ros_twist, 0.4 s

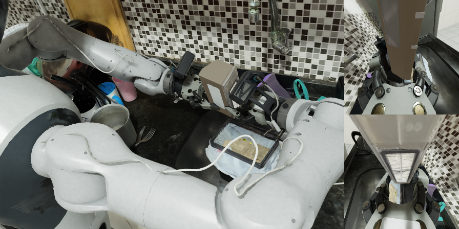R 389 -330 196, 25 95 -18, 92 -18 35, 61. L 403 -288 181, -3 -100 -3, -94 4 -35, 61. Camera -140 -598 731, 54 50 -68, 51 -83 -21

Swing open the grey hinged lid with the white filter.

right_twist: {linear: {x: 0.001, y: 0.001, z: 0.001}, angular: {x: 0.00, y: 0.00, z: 0.00}}
right_gripper: {position: 0.020}
left_twist: {linear: {x: -0.001, y: 0.001, z: 0.000}, angular: {x: 0.00, y: 0.00, z: 0.00}}
left_gripper: {position: 0.022}
